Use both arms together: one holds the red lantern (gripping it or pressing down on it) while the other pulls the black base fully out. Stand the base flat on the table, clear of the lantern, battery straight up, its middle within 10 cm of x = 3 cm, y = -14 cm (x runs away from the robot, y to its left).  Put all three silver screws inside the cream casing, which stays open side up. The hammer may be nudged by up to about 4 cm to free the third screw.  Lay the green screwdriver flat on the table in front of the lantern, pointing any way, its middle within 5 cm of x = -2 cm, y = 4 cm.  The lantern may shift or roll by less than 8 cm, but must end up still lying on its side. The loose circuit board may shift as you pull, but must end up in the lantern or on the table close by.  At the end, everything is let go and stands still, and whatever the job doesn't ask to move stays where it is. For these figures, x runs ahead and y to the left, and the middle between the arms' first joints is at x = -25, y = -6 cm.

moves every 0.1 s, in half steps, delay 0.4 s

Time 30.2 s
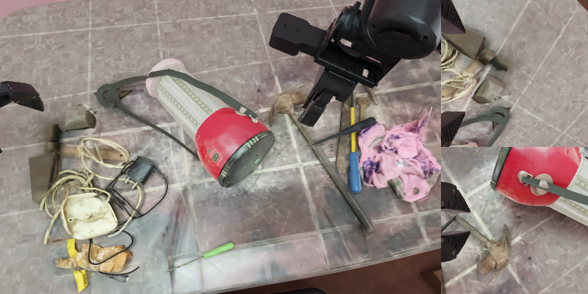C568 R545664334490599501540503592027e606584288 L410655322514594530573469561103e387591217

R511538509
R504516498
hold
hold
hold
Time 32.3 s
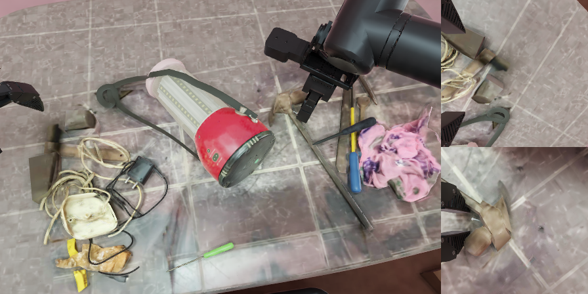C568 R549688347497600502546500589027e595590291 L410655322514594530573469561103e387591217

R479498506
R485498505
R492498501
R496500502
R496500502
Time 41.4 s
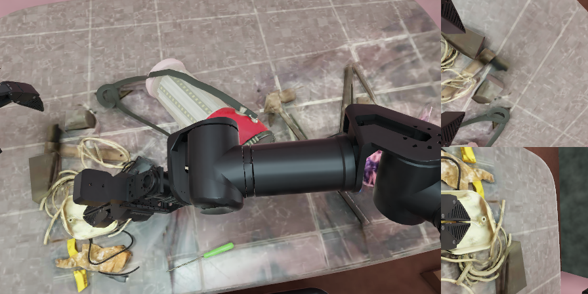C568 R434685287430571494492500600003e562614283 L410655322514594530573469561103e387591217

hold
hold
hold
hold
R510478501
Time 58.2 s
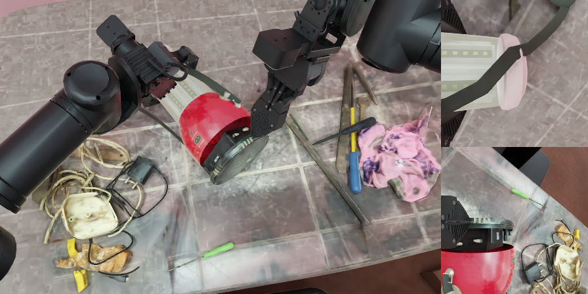C568 R518655319468586461436510576000e606586288 L474682362511594533574470560097e424613263

R491502511 L498504502
R491498509 L498504502
R495498508 L498504500
R497494508500500502540 L498504500
R499490510500500502540
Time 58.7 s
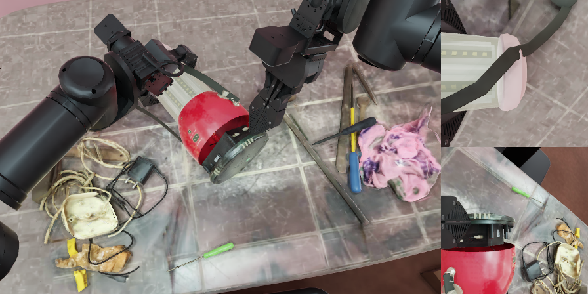C568 R517656320468586461436511576000e604587288 L474683363514594531573469561097e424612264

R499490508500502500533
R498490504500502500514
R498492502
R498494502
R498494502
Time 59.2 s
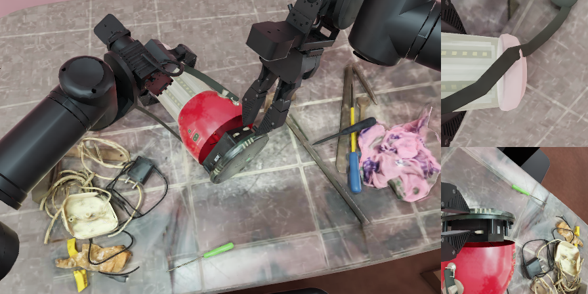C568 R517656322468586460436511576031e603587289 L474683363514594532573469561097e425612264

R498494502
R498494502
R498494502
R498494502
hold
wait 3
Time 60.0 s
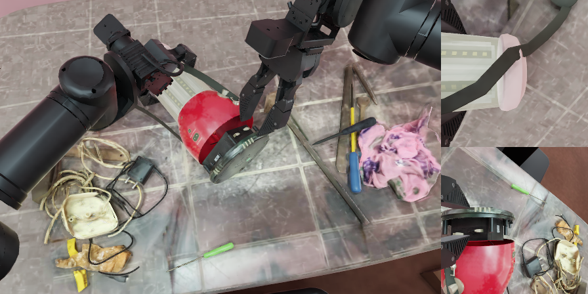C568 R516655322468586460436511576039e603586289 L474683363514594532573469561097e425612264

R509500487509502507493
R517500474517506514493
R516508476513506511490
R506516480507502507494
R497520488
R495522489
R495518491500500500485
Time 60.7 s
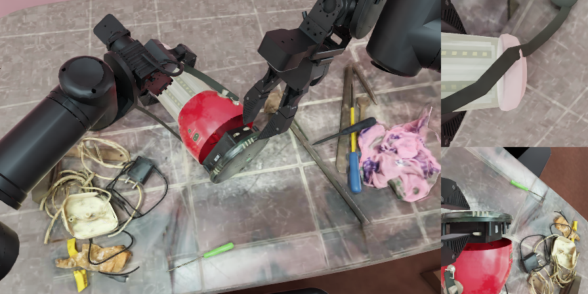C568 R517654320462587468438502579034e610586286 L474683363514594532573469561097e425612264

R497516492500500498485
R500510496500500498475
R500506498500498500482
R500506500500500500489
R500504498500500500489
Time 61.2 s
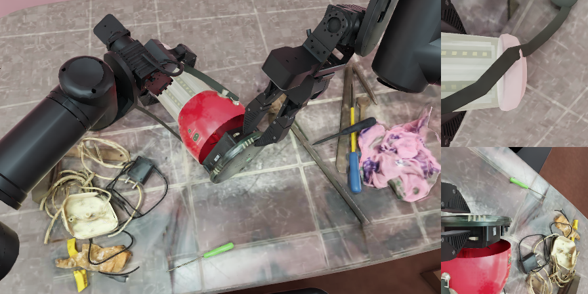C568 R517658318459586471439498579022e613588284 L474683363514594532573469561097e425612264

R507500491500500500489
R514494483
R524494478
R524496478
R522496482
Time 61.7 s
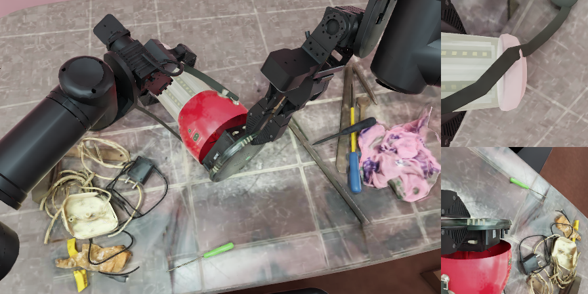C568 R517658317459586470439498579012e613588284 L474683363514594532573468561097e425612264

R514496485
R511496489
R509496491
R511496491
R511496489
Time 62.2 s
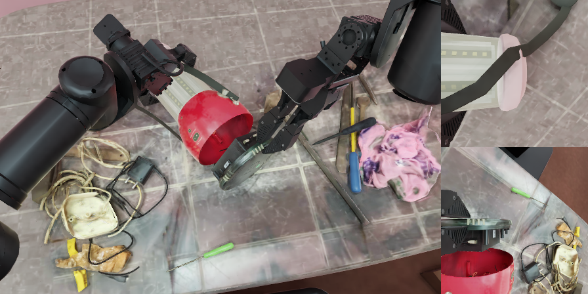C568 R522658313460587470439499579012e619587281 L474683363514594532573468561097e425612264

R511496489
R507496493
R502496496
hold
hold
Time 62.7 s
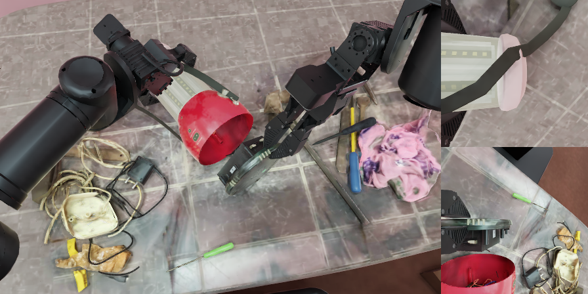C568 R525658310460587470439499579012e622587279 L474683363514594532573468561097e425612264

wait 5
R507500491509500507490 L503502494
R514502481519502514490 L507504491
R530514459530504523490 L512504483
R538520443541506532490 L518504478
R543530430543506532490 L518504478
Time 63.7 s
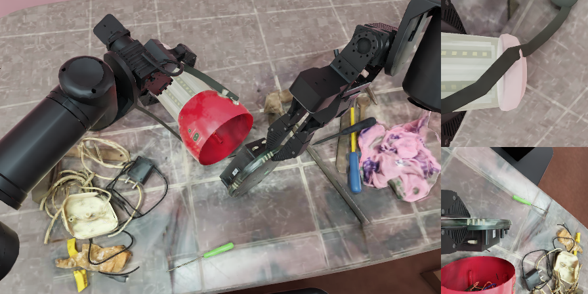C568 R526658309459587472439497579012e625587276 L474683363514594532572468561097e424612263

R539534428543506532490 L518504480
R535542429541506532490 L512502485498504500514
R531548433541506532490 L509502489498504500512
R529556435541506532490 L507502493498502500510
R525560434543504530490 L504498498500502500506
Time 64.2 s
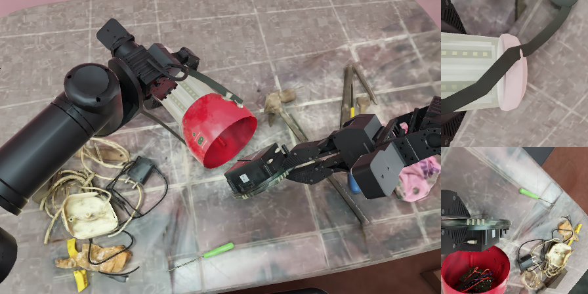C568 R532660302440580501447459574012e643587255 L476683361513594532572468562097e424613262

R520568442541506528490 L501470492
R513570449541506530490 L496444483
R509570455532500505514 L492414481
R506570458518496480510 L492398475
R509544471505496474511 L496406478
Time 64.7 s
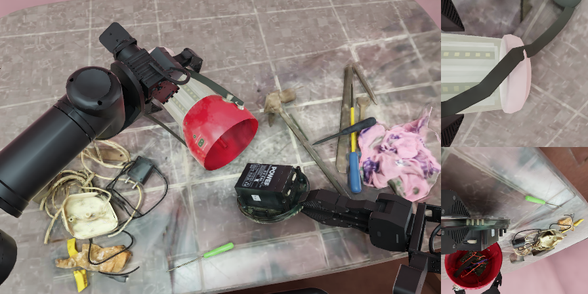C568 R540671289419545538472414543012e651587234 L477684358514594531573469562107e423613262

R513526475496498476500 L498418484
R528492477497500486500 L499454490
R541468474 L502478500
R541458476 L502492500
R536452483 L502492500
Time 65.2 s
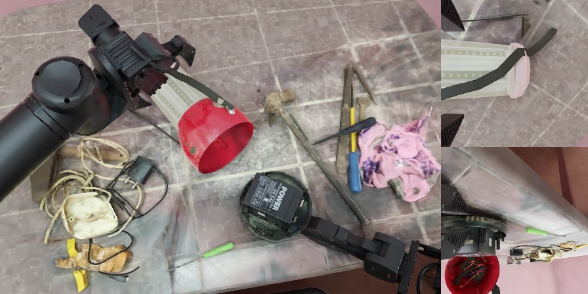C568 R542684282421540545467409524023e649593237 L474666352514594530572470562108e415609258

R521470492 L502492500
R510494499e500484498 L502492500
R502504496e499494510 L502492500
R503508492 L502494500
R503508494
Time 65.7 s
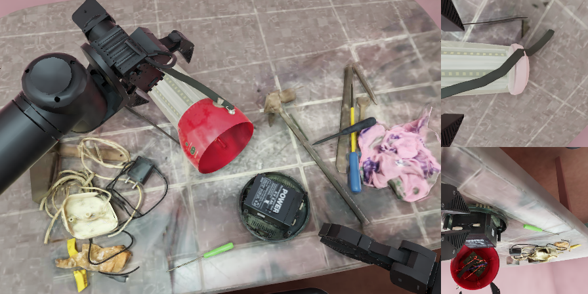C568 R550675277422544545464410525024e653583225 L474662352514594531573469561108e414608258

R502506496
R502506496
R502506496
R502506496
R502506496
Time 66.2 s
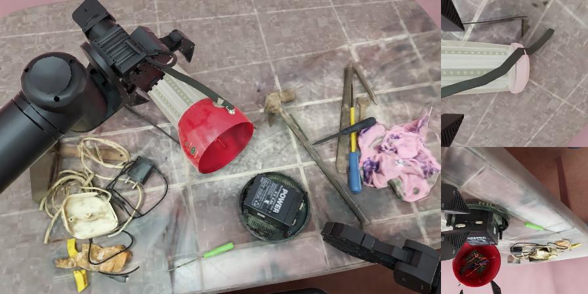C568 R550674277422544545464410525024e653581225 L474662352514594531573469561108e414607258

R502506496
R502504496
R502504498
R502504498
R502504498
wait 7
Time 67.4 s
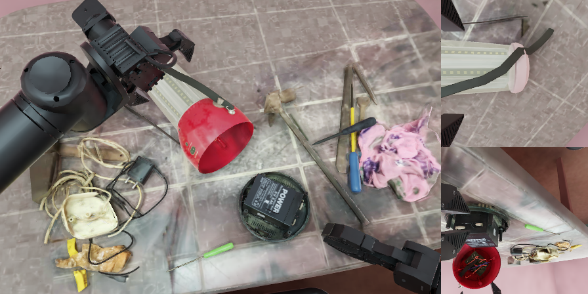C568 R550675277422544545464410525024e653581225 L474661352514594531573469561108e414607258

hold
hold
hold
hold
hold
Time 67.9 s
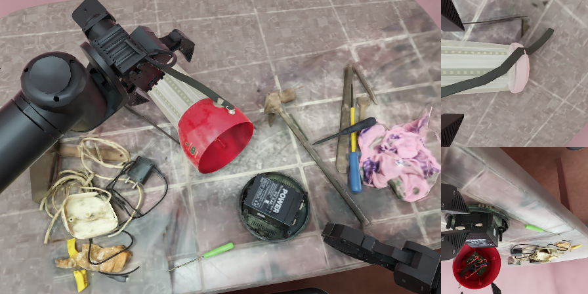C568 R550675277422544545464410525024e653581225 L474661352514594531573469561108e414607258

hold
hold
hold
hold
hold
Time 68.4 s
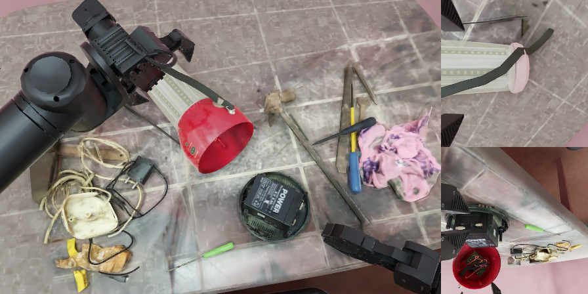C568 R550675277422544545464410525024e653581225 L474661352514594531573469561108e414607258

done
